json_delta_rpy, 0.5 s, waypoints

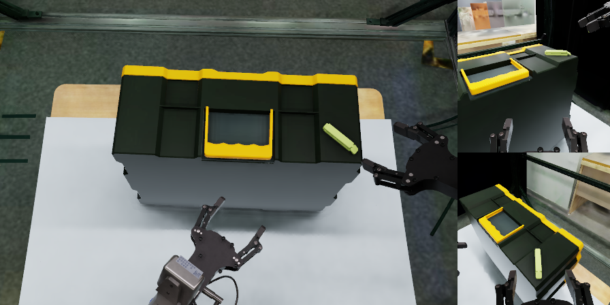R 384 -236 384, 60 64 -47, 73 -68 0, 68. L 309 -33 277, 80 -60 -10, -60 -80 0, 69. Camera 145 4 978, 36 -3 -93, -1 -100 3

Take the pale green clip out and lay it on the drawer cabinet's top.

{"done": true}
